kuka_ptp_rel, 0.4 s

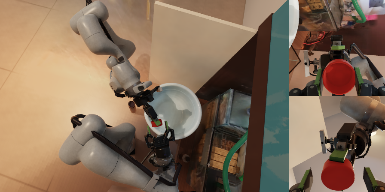R joints -24 -34 -20 -158 67 44 65, 204 -220 542, -17 94 30, -98 -20 8, 87. L joints -41 -36 -35 -147 -48 187 -62, 204 -214 547, 51 -80 -31, 14 -28 95, 54. Camera 137 -314 1310, 1 30 -95, 100 -5 0

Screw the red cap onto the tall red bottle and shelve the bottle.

R: PTP_REL {A1 -0.08, A2 0.00, A3 -0.03, A4 -0.03, A5 -0.09, A6 -0.07, A7 -0.02}
R: GRIP(87.6)
L: PTP_REL {A1 0.05, A2 0.09, A3 -0.05, A4 0.15, A5 0.15, A6 -0.03, A7 -0.16}
L: GRIP(13.3)
